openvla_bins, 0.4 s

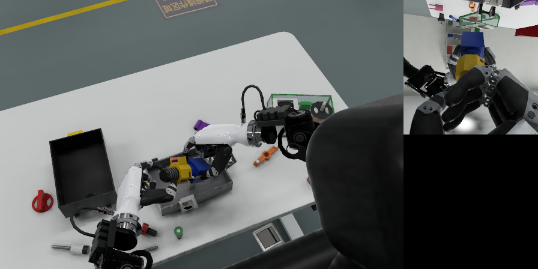R -15 81 916, -64 77 3, -72 -61 33, 40, tips -68 109 188, -75 172 205, -73 119 151, -92 124 140, -112 129 130. L -69 86 853, 80 -40 45, -60 -62 51, 29, tips 49 112 185, 52 178 195, 53 126 143, 74 131 135, 94 134 126. Camera 968, 0 -56 -83

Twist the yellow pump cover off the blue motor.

128 128 128 128 128 128 0 128 128 128 128 128 128 128 128 128 128 128 128 128 128 128 124 129 123 129 129 128 0 128 128 128 128 128 128 128 128 128 128 128 128 128 128 128
